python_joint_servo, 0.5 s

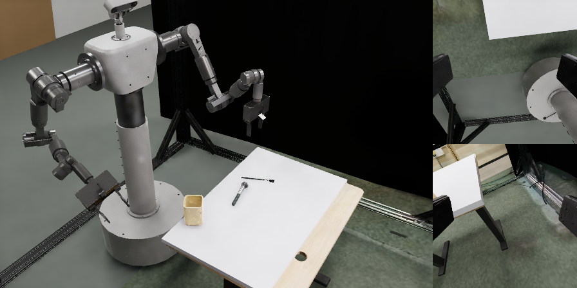R joints 68 -90 -67 -114 44 33 -20, 393 -425 94, 92 -1 -39, -14 -94 -31, 94. L joints -118 -88 104 -108 -13 135 -20, 473 424 119, -1 -2 -100, -1 -100 2, 94. Torso joints 179. Base. Camera 1546 -1153 1326, -53 63 -56, 76 65 0
right.servo_j([1.184, -1.575, -1.169, -1.993, 0.767, 0.579, -0.346])
right.gripper.move(0.094)
left.servo_j([-2.064, -1.535, 1.806, -1.881, -0.231, 2.351, -0.349])
left.gripper.move(0.094)
torso.move(0.179)
base.move(0.000, 0.000, 0.000)

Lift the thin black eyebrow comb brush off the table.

left.gripper.move(0.093)
base.move(0.009, 0.000, -0.047)
